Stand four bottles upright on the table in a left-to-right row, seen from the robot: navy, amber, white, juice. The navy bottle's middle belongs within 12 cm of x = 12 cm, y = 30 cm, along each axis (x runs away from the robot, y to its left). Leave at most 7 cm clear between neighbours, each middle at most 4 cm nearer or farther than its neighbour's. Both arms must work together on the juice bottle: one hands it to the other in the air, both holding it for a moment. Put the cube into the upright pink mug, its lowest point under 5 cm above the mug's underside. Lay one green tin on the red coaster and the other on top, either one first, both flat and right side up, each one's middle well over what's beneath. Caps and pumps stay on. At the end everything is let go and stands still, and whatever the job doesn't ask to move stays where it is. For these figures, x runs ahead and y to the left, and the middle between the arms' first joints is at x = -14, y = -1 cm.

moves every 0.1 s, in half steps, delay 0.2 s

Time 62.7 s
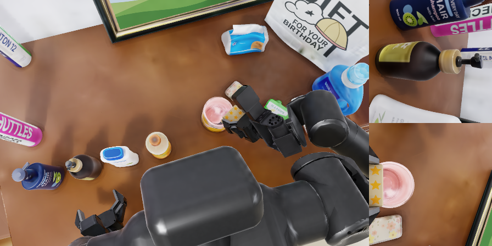C579 R532719304460582540571500570055e621681249 L432738249457550575587500550107e445655145

R447516556e463520584
R463532538e476514543
R486544518
R496554499
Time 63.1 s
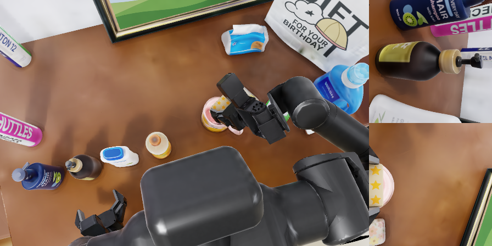C579 R524722313460582541571500570055e616685262 L432738249457550575587500550107e445655145

R499556496
R501558494
R501558496
R502552496
